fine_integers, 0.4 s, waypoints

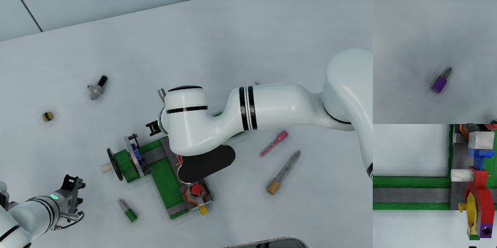R 374 18 155, 27 4 -96, -16 99 0, 25. L 287 231 114, 27 -17 -95, 85 -42 32, 26. Camera 112 49 1063, 26 -7 -96, -26 -97 0
37381,1800,15535,-2281,28525,317,2451,28689,23067,11380,24180,14917,2037,2567

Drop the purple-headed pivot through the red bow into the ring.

37375,1793,15526,-2274,28531,333,2442,27891,25576,8259,29652,11373,1721,2692
